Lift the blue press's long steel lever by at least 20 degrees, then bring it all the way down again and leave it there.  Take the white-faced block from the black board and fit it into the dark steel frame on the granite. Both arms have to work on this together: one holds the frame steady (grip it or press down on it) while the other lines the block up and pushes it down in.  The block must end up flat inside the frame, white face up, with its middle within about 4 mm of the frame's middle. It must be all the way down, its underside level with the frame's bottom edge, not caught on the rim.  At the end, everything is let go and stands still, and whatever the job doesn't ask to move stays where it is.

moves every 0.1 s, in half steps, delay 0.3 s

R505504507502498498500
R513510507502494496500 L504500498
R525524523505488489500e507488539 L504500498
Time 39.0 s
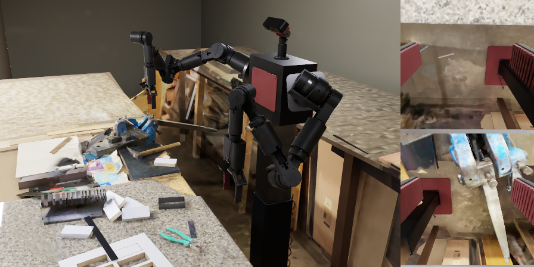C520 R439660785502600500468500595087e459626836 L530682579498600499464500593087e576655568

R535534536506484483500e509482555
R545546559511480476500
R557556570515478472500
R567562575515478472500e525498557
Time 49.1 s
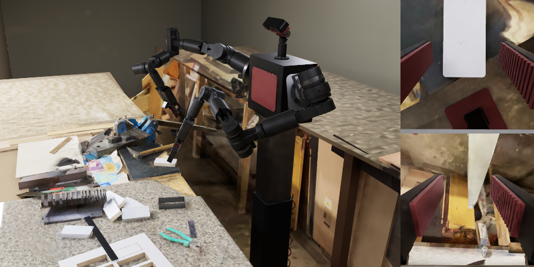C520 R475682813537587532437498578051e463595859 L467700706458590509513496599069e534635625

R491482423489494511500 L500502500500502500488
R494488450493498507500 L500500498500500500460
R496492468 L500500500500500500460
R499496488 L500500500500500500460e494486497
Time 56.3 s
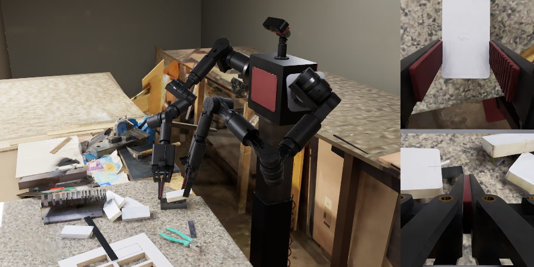C520 R463701617496565424400498504000e487639764 L487696616474596495488502599048e560638565

R500504502
R500504502
R500504502
R500504502
R500504502
R500504502
L502502500496502498490
R500504502 L506506497490502499490
L504514500486504498490
R500504502 L502520500486504498490
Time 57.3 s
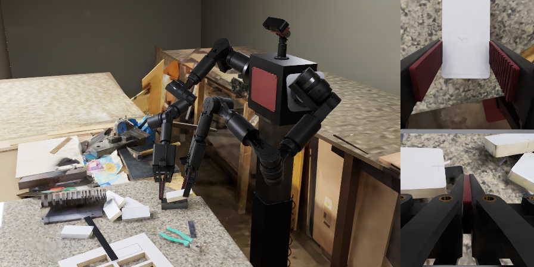C520 R464701617496565424400499504000e487639764 L488696616474596494488503599048e559638566

R500504502 L497514506492502499490
R500504502 L495508513
R500504502 L495504511506498497490
R500504502 L495504507512498497490
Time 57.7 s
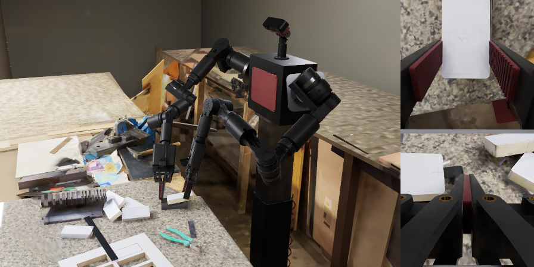C520 R464701617496565424400499504000e487639764 L488699616475596487490511599048e557638568

R500504502 L494504501514498496490
R500504502 L496506497515498494490
R500504502 L491512493513498492490
R500504504 L487516491509498491490e499506506
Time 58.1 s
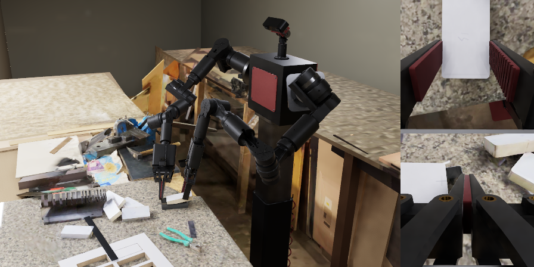C520 R464701617496565424400499504000e487639764 L487700617477597492489505599048e557639569

R500504504 L483510492503498494490e491504511
R500504502 L479504496
R500504502 L483504496500500502490
R500504502 L488504497499500506490
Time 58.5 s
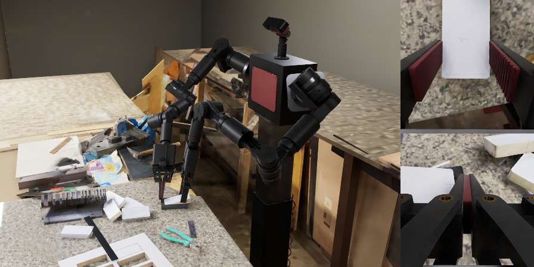C520 R464701617496565424400498504000e487639764 L483702616482598499488499599048e558639568

R500504502 L496506497499500508490
R500504502 L498506498499500508490
R502504502 L502508500499498508490
R502504502 L502506500499498508490
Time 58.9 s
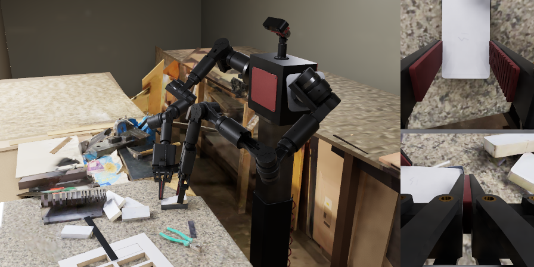C520 R463701617495565424400498505000e487639764 L481703616479598499489498599048e559640568

R502504504 L502506500
R502504504 L502504500
R502504502 L500502500498500500514
R502504502 L500502500498500500511
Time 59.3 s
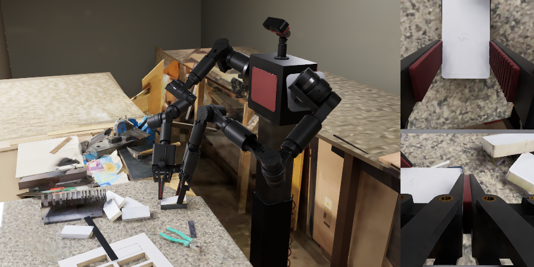C520 R463701617495565424400498505000e487639764 L481703616473596499489498599048e561641566

R502504502 L502500500500500500511
R500504502 L500498498500500500505
R500504502 L498488498
R500504504 L496478498
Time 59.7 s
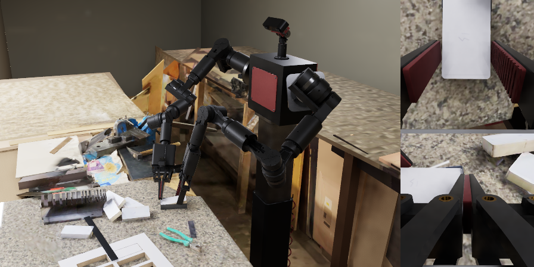C520 R463701617495565424400498505000e487639765 L482704616473596498488498599057e561641566

R502504504 L494476499
R502504502 L494478501
R502504502 L496486500
R500504502 L498496500
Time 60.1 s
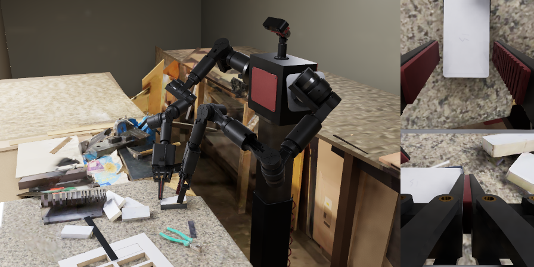C520 R463701617495565424400498505000e487639764 L481701616473596499488498599057e561640566

R500504502
R500504502
R500504502
R502504502
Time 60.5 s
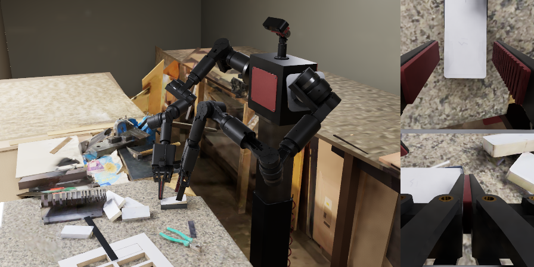C520 R463701617495565424400498505000e487639764 L481699616473596499488498599057e560639566

R502504504
R500504504
R500504502
R502504502
R502504502
R500504502
R500504502 L494500499500500502460
R502504504 L488500497499500506460
R500504504 L483500496499498508463
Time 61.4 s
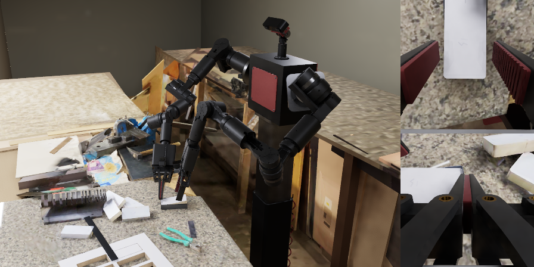C520 R463701617495565424400498505000e487639764 L481699616473596499488498599057e560640566

R500504502 L481502496497498510483
R502504502 L482502498497500510500
R502504502 L482502498499500510505
R502504502 L486506498499498508500
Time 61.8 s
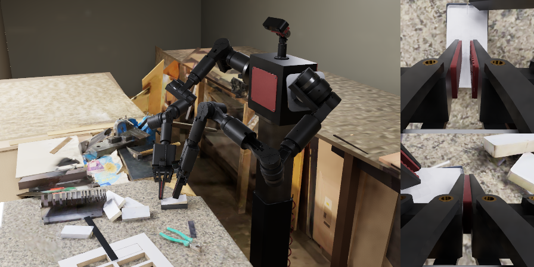C520 R463701617496565424400499505000e487639764 L477699615468595497487499599005e561640566

R500504502 L490510497
R500504502 L496514498
R500504502 L498514500
R500504504 L502514500
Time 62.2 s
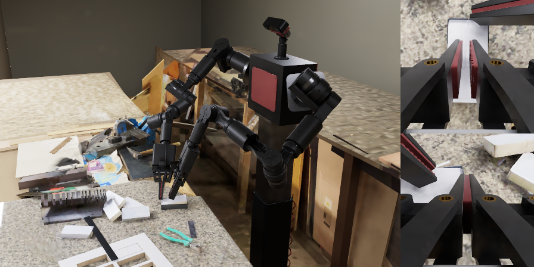C520 R463701617496565424400499505000e487639764 L474700615462593496487499599007e562641565

R500504504 L502514500
R502504502 L502514500
R502504502 L502514500
R502504502 L502512500
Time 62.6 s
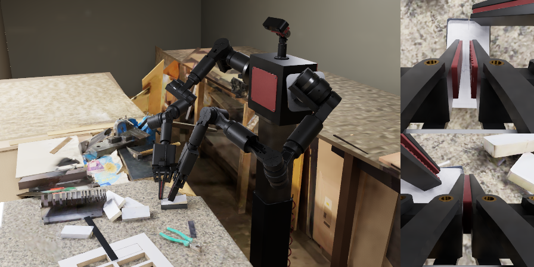C520 R463701617495565424400498505000e487639764 L473701614462592496486499599007e563642566

R502504502 L502506500
R502504502
R500504504
R500504504
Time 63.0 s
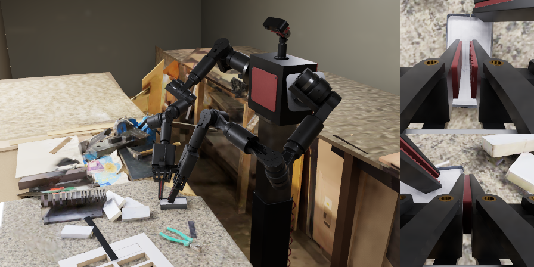C520 R463701617495565424400498505000e487639764 L473703614462592496486499599007e563642566

R502504502
R502504502
R502504502
R500504502 L498496500
R500504502 L496488500
R500494500 L494470501
R500486500 L494454501
R495468505 L510440503500500502540
R491448509 L529432505500500502540
R474438533500498500540 L531438504500502502540
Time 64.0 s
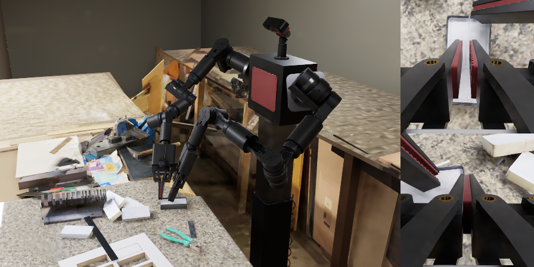C520 R463701618496566425400499505000e486638765 L474698615463593496487499599013e562640565

R462436557500498502540 L525448503500502502540
R461444557500500502540 L514466500500500500537
R470456550500500502540 L508478501500500500525e493504509
R480470533500500500540 L504488502500500500510e497510508
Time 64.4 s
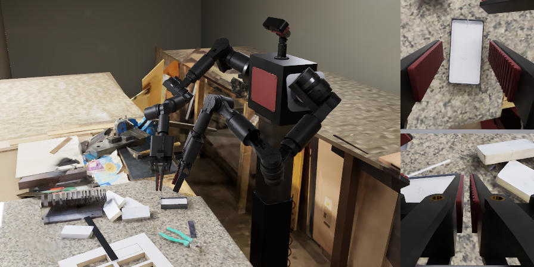C520 R459690624496566425400499504026e481637769 L479687616462593496487499599061e560638565

R486482522500500500534 L500496502
R493490509500500500518
R498496502500500500506
hold
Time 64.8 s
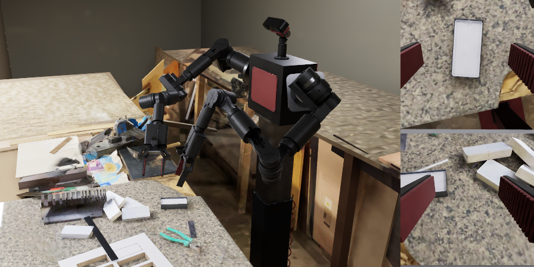C520 R454684631496566425400498504079e475637777 L480684615462593496487499599085e559638565

hold
hold
hold
hold
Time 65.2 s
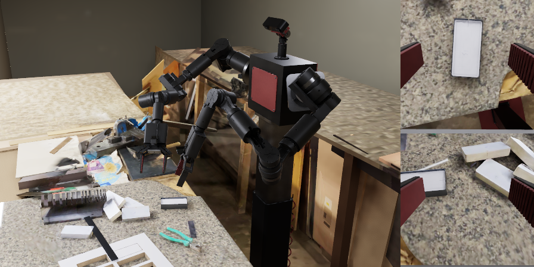C520 R454683632496566425400498504084e475636777 L480684615462593496487499599085e559638565

hold
hold
hold
hold
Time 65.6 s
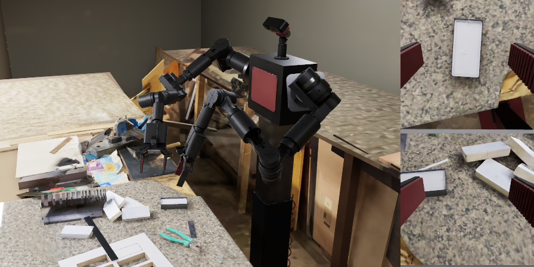C520 R454683632496566425400498504084e475636777 L480684615462593496487499599085e559638565

hold
hold
hold
hold
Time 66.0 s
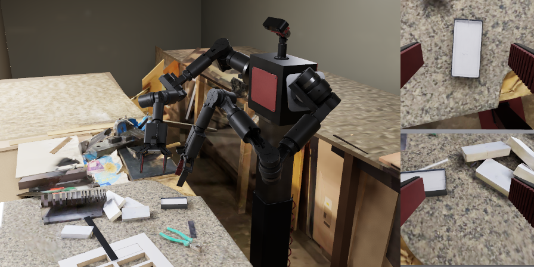C520 R454683632496566425400498504084e475636777 L480684615462593496487499599085e559638565

done
